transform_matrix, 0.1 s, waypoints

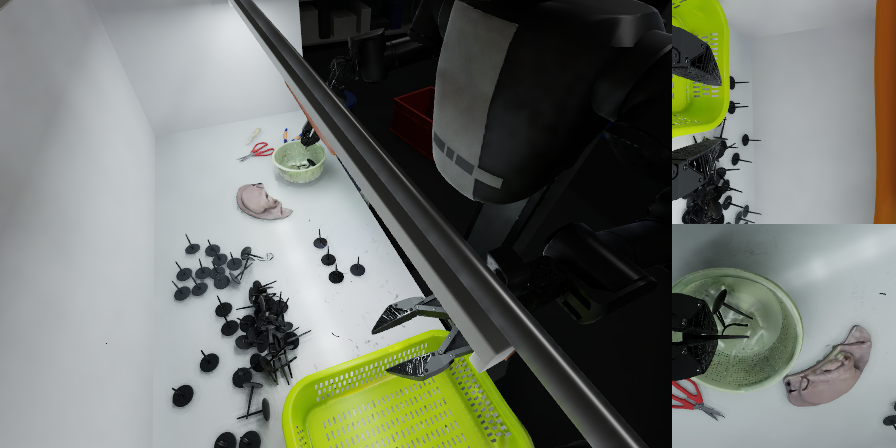R 223 -489 104, 50 -4 -86, 78 -40 48, 4. L 382 228 207, 95 -16 -27, -17 -99 -1, 56. Camera 531 371 700, -29 -61 -74, -90 43 0
right matrix: 0.369 0.781 0.504 0.223 0.914 -0.403 -0.044 -0.489 0.168 0.477 -0.863 0.104; gripper: 0.004
left matrix: 0.264 -0.165 0.950 0.382 -0.051 -0.986 -0.157 0.228 0.963 -0.007 -0.269 0.207; gripper: 0.056

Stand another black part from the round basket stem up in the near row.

right matrix: 0.331 0.763 0.555 0.212 0.924 -0.380 -0.029 -0.489 0.189 0.523 -0.831 0.129; gripper: 0.000
left matrix: 0.267 -0.168 0.949 0.382 -0.051 -0.986 -0.160 0.227 0.962 -0.006 -0.272 0.207
